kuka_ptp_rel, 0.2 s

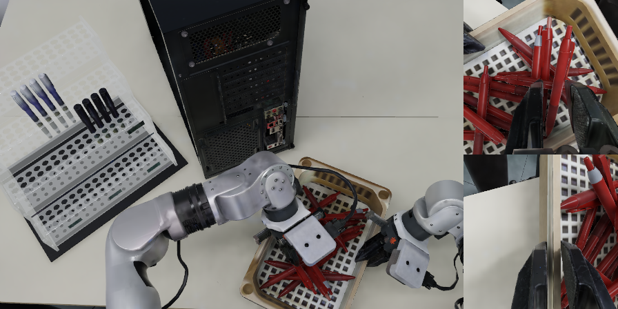R joints -61 -60 69 43 39 -84 92, 225 -153 76, -29 58 -76, 36 81 47, 9. L joints -92 31 -70 8 -27 13 -84, 214 -46 127, -40 -30 -86, -60 80 0, 18. Camera 20 3 868, 45 8 -89, 5 -100 -7

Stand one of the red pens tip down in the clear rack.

R: GRIP(0.0)
L: PTP_REL {A1 -3.11, A2 -0.31, A3 -5.95, A4 1.60, A5 -1.66, A6 -5.96, A7 1.77}
L: GRIP(17.6)
